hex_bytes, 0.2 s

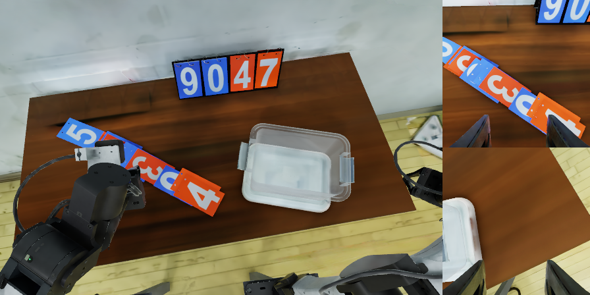R 464 635 167, -1 87 49, 93 18 -32, 44. L -197 544 163, -5 69 72, 99 -4 11, 43. Camera 853, 0 93 37, 100 0 0

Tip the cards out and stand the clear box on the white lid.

8008008008008008008D17FE7F37FD7FD7FB8088DC
